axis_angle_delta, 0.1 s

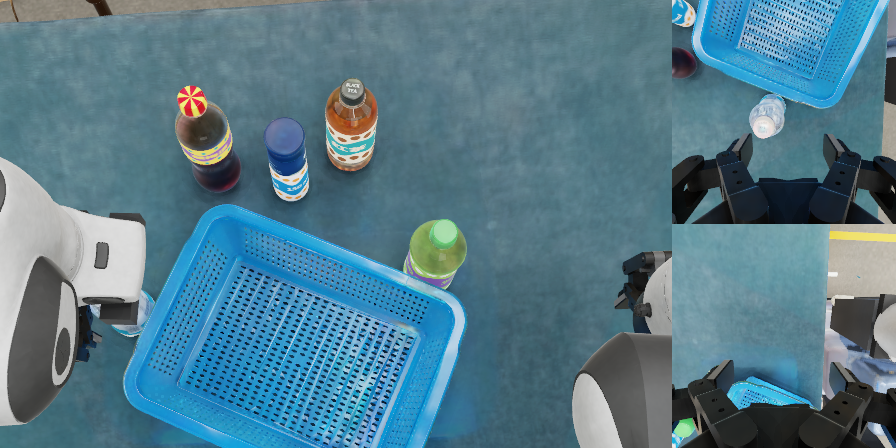R 322 -251 304, -4 -1 -100, -100 -3 4, 85. L 387 269 261, 1 1 -100, -100 3 -1, 64. Camera 206 28 1081, 30 0 -95, -2 -100 0

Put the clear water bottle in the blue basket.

left position: 1.5 0.7 -1.9; rotation: -0.67 0.74 0.04 0.8; gripper: 6.4
